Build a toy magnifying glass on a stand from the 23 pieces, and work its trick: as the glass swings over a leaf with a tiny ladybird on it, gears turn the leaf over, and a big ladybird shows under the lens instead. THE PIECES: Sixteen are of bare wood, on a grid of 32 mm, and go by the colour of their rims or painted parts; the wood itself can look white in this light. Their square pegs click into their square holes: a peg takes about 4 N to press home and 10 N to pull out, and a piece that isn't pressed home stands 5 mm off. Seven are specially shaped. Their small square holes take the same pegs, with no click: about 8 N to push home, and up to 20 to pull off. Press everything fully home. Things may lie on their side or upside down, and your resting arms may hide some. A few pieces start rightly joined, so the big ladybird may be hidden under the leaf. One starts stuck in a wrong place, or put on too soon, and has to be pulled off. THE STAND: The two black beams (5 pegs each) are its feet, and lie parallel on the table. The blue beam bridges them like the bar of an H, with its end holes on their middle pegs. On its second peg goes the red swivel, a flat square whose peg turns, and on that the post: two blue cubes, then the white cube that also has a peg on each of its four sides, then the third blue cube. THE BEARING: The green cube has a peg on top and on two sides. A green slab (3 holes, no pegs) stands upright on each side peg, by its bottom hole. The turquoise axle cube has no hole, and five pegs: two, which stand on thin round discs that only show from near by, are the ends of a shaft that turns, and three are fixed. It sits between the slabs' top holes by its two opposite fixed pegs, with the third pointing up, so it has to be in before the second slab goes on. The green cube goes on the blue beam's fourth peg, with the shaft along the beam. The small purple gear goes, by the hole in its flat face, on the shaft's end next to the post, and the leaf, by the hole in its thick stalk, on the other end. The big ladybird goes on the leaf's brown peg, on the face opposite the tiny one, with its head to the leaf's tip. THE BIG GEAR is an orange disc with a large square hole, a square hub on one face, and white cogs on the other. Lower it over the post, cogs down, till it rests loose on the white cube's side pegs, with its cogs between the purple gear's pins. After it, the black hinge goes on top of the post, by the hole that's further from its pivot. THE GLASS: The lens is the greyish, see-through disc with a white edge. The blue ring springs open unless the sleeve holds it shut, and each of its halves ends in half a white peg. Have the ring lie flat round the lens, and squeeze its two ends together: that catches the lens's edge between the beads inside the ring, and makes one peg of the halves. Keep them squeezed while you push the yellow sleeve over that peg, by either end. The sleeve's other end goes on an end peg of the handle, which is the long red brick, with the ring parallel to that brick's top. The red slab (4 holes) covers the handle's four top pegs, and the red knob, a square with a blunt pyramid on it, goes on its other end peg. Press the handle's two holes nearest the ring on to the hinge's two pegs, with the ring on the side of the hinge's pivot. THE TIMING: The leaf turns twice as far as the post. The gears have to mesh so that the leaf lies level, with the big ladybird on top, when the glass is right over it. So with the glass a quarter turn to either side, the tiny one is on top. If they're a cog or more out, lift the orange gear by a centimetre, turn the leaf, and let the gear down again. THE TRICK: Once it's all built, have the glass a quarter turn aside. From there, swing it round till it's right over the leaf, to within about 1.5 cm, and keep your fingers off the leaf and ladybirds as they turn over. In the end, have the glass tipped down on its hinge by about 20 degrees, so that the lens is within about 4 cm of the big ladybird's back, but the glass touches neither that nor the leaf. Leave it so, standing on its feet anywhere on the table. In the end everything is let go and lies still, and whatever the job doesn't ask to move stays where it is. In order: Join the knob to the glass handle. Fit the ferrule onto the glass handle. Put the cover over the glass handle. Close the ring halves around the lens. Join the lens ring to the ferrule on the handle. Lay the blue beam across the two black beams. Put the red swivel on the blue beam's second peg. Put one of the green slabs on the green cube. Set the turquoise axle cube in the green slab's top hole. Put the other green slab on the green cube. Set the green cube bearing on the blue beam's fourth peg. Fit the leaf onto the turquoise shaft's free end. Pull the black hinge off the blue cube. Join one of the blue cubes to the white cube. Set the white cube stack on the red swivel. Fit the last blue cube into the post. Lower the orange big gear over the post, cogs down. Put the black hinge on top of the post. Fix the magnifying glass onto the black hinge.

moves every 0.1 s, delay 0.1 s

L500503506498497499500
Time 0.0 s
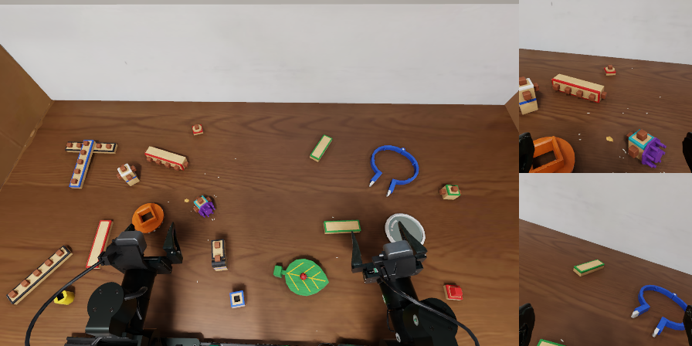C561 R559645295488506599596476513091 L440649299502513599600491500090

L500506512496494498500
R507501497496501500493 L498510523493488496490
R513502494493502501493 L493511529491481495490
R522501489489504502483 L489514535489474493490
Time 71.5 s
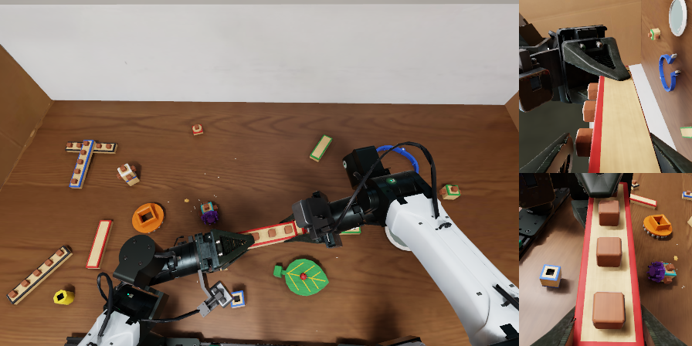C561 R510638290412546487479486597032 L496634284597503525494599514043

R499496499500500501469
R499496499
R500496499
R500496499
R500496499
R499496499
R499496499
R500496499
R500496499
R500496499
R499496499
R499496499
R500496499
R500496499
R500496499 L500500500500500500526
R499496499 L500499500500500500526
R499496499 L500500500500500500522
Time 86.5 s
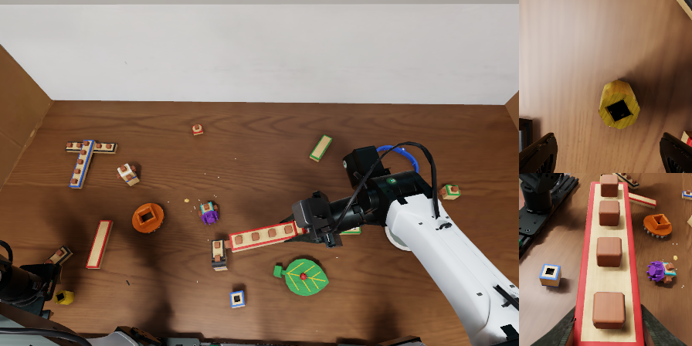C561 R510638290412546487479486597032 L379674264489599496492503600062

R499496499 L490494508505524493500
R499496499 L490501510505520496500
R499496499 L495508509504513497500
R499496499 L497511508504509498500
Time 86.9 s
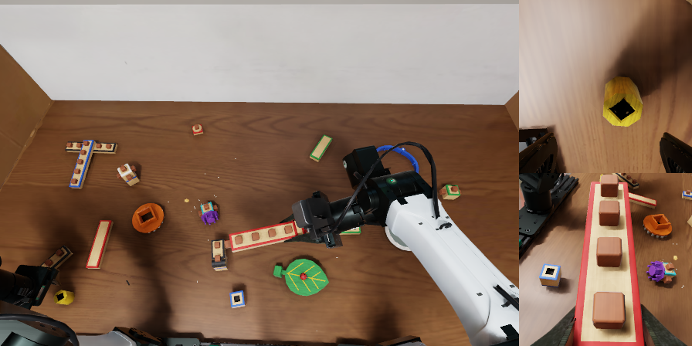C561 R510638290412546487479486597032 L378675263498600497513504599062

R500496499 L496507507504505500500
R500496499 L500504505503504499500
R499496499 L502503504503503499500
R499496499 L502503504503502499500
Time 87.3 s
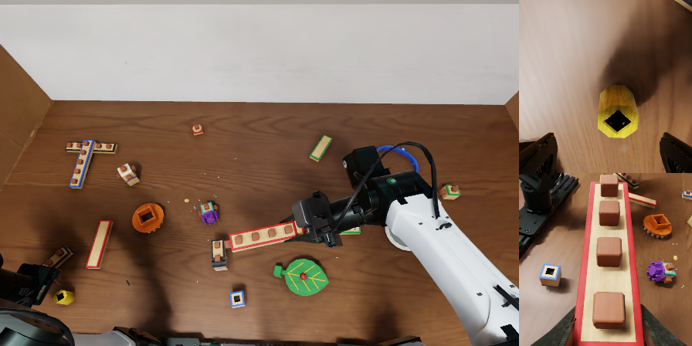C561 R510638290412546487479486597032 L377677264498600498518503598062

R499496499 L502502504503502499500
R499496499 L501502504503502499500
R500496499 L501501504503502499500
R500496499 L501501504503502499500
R499496499 L501501504503502499500
R499496499 L501501504503502499500
R499496499 L501501504503501499500
R499496499 L501501504503501499500
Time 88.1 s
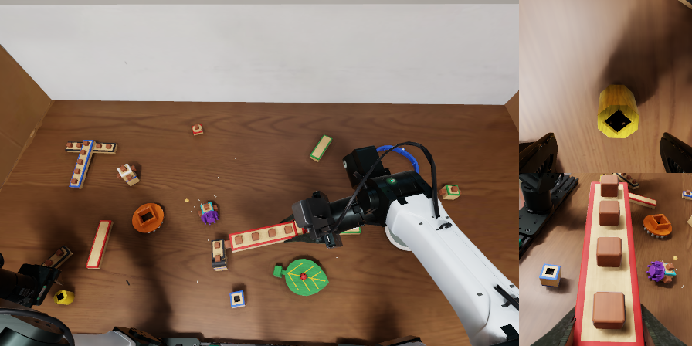C561 R510638290412546487479486597032 L377677264498600498518503598062

R500496499 L501501504503501499500
R500496499 L504510504503502497495
R499496499 L507518504503502496495
R499496499 L509517503502502496500
R499496499 L507517504503501496500
R499496499 L503515505503501498500
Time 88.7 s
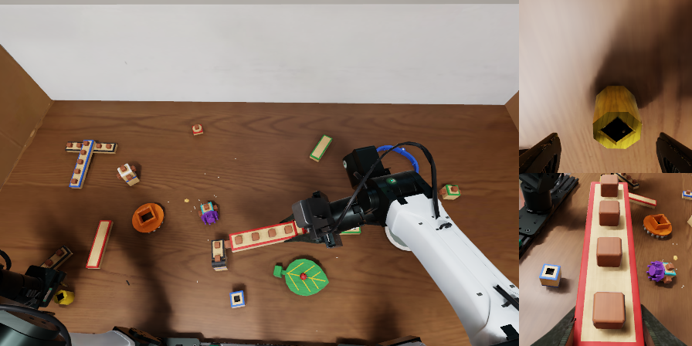C561 R510638290412546487479486597032 L379681264501600499519501598058

R499496499 L503513505503501498500
R500496499 L504512503502501498500
R500496499 L502510504
R499496499 L503511503
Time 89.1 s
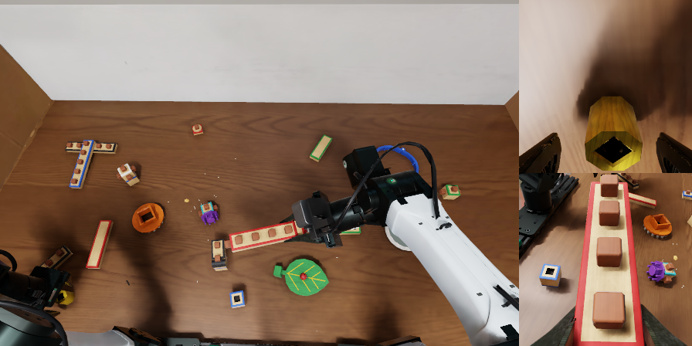C561 R510638290412546487479486597032 L379685265501600500519500598058

R499496499 L503508503
R499496499 L501506504
R499496499 L497505506503501500500
R500496499 L495505507503501501500
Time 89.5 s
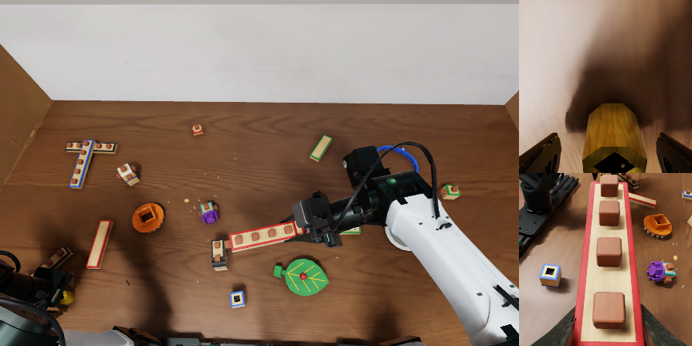C561 R510638290412546487479486597032 L379687265502600500519500598058

R500496499 L497503506503501501500
R499496499 L499502504
R499496499 L501502504
R499496499 L501502504
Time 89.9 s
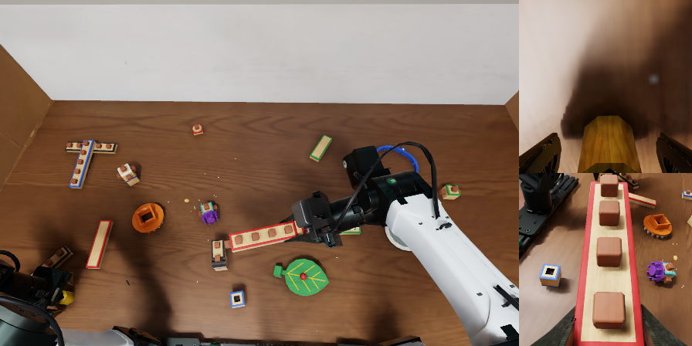C561 R510638290412546487479486597032 L378688266500600501519499598058

R499496499 L502502503
R499496499 L502502503
R500496499 L502502503
R500496499 L501502503
R499496499 L501502503
R499496499 L501501503
R499496499 L501501502
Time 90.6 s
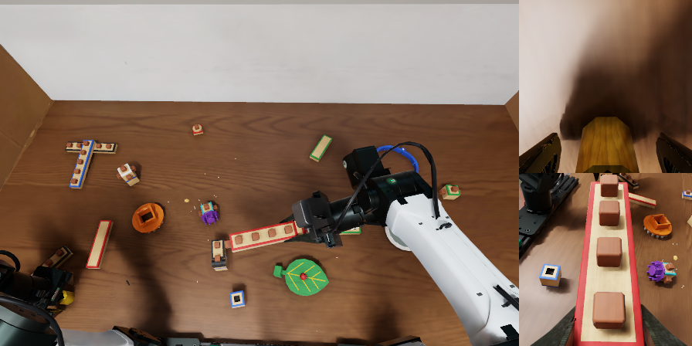C561 R510638290412546487479486597032 L378688266500600502519498598058

R499496499 L501501502
R499496499 L501501502
R500496499 L501501502
R500496499 L501501502
R499496499 L501501502
R499496499
R499496499
R499496499
